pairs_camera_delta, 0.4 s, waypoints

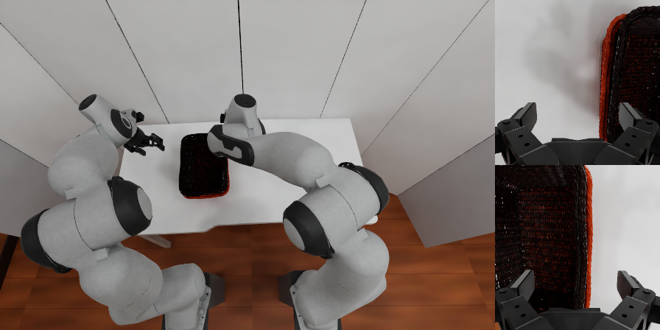R -88 -55 1050, -25 44 86, 96 2 26, 85. L -395 -59 1043, 29 41 86, 95 -20 -22, 85. Camera 1117, -2 -44 -90

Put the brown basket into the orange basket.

R: position x=+11 y=+4 z=-13 rotation rx=-0.8 ry=+1.3 rz=-0.8 | L: position x=+0 y=+0 z=+0 rotation rx=-0.2 ry=+0.0 rz=-0.3 grip=+1
